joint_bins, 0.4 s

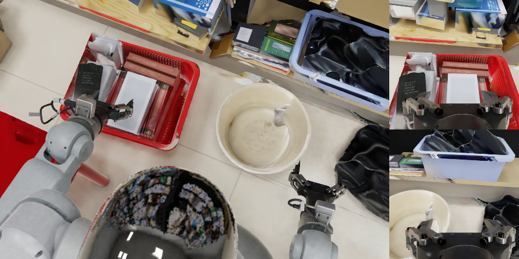R joints -88 74 27 116 13 -32 2, 421 -220 235, 80 10 -59, 13 -99 1, 97. L joints 92 -64 -40 -118 -39 41 -15, 390 355 234, 68 7 -73, 12 -99 2, 97. Camera 28 -35 1537, 26 11 -96, 39 -92 0

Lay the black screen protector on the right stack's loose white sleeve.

128 128 128 128 128 128 128 255 131 150 121 136 81 128 98 255
